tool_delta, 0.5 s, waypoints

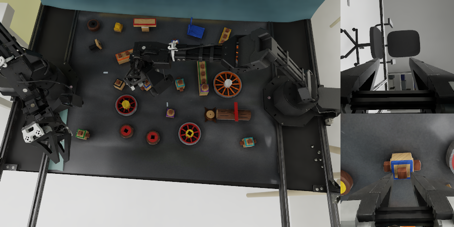R -86 763 348, 0 100 0, -74 0 -67, 24. L -293 599 43, 49 10 -86, -7 -99 -15, 42. Camera 811, 1 96 27, 100 -1 0

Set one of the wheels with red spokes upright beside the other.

R501500463500500500501 L500500500500500500501
